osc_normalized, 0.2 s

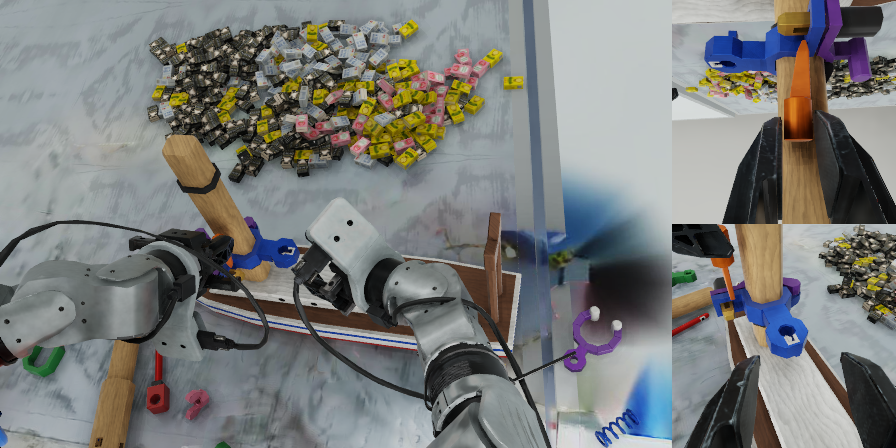R 354 7 124, 48 81 -33, 86 -51 0, 43. L 344 97 160, 73 -4 -69, 9 99 4, 15. Camera 0 -198 717, 53 25 -81, 14 -97 -21

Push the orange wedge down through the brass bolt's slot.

[0.000, 0.000, 0.000, 0.000, 0.000, 0.000, -0.08, -0.024, -0.004, 0.003, 0.020, 0.001, -0.042, 1.00]
